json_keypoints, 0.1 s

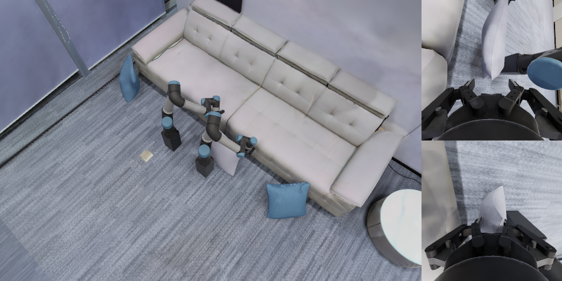R 288 -494 341, -22 28 -94, -98 -9 20, 46. L 346 -107 415, -50 -38 -78, -81 -10 57, 85. Camera -813 -1030 2933, 35 30 -89, 64 -76 0
{"right": {"points": [314.2, -527.2, 453.8, 320.7, -491.2, 334.8, 256.0, -497.0, 347.9]}, "left": {"points": [406.7, -61.5, 507.7, 303.9, -112.6, 444.6, 389.1, -101.8, 384.4]}}

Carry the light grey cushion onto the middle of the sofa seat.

{"right": {"points": [309.2, -526.0, 454.1, 297.3, -491.6, 339.0, 271.5, -493.7, 344.1]}, "left": {"points": [406.7, -61.6, 507.8, 303.9, -112.6, 444.7, 389.1, -101.8, 384.4]}}
